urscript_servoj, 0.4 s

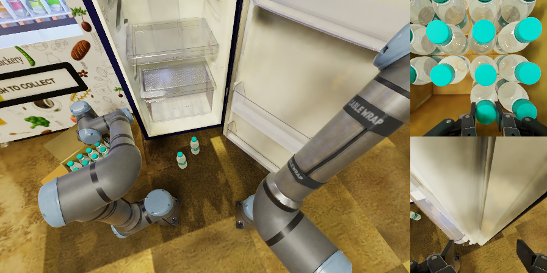R joints -140 -76 -45 -130 112 -45, 151 -451 723, 48 1 -88, -1 -100 -2, 88. L joints 121 -90 116 -116 -90 -111, 319 567 162, 0 0 -100, 61 79 0, 30. Camera -179 -5 1087, 52 4 -85, 5 -100 -1
servoj([-2.4361, -1.3312, -0.7796, -2.2730, 1.9476, -0.7897]) # right
rq_move(0) # right
servoj([2.1098, -1.5698, 2.0233, -2.0250, -1.5749, -1.9460]) # left
rq_move(167) # left

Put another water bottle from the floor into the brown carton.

servoj([2.1077, -1.5676, 2.0159, -2.0117, -1.5713, -1.9482]) # left
rq_move(123) # left
